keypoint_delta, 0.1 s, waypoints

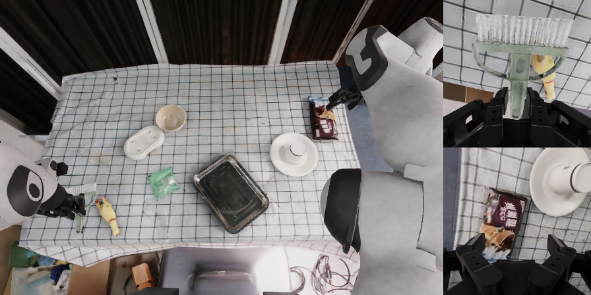R 389 709 456, -25 97 -2, -95 -25 -20, 85. L -464 751 111, 8 97 -24, 97 -2 26, 25. Camera 861, -2 92 40, 100 2 0

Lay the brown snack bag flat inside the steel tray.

R537521528493503486483488518 L449513504468499483516497501
